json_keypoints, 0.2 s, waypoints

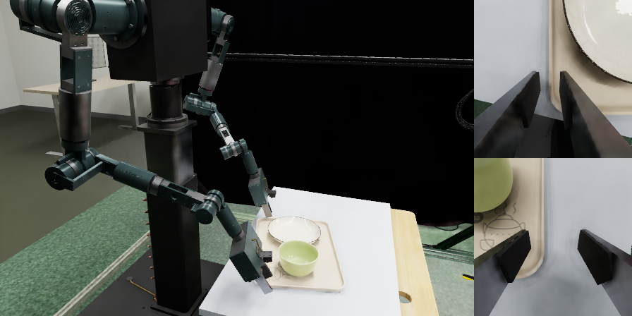R 471 -207 38, 48 13 -87, 28 -96 1, 54. L 359 168 39, 33 10 -94, 28 -96 -1, 21. Base. Camera 692 -972 690, -35 87 -34, 93 38 0
{"right": {"points": [413.3, -222.7, 141.9, 460.5, -170.9, 37.6, 481.4, -242.1, 38.2]}, "left": {"points": [319.3, 155.7, 151.7, 364.4, 148.4, 38.9, 352.8, 187.5, 39.1]}, "base": [0.0, 0.0, 0.000]}

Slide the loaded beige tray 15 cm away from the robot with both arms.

{"right": {"points": [414.9, -212.1, 126.7, 466.2, -175.1, 22.5, 478.1, -215.8, 22.6]}, "left": {"points": [325.0, 158.5, 138.9, 369.9, 151.3, 26.0, 358.6, 190.6, 26.4]}}
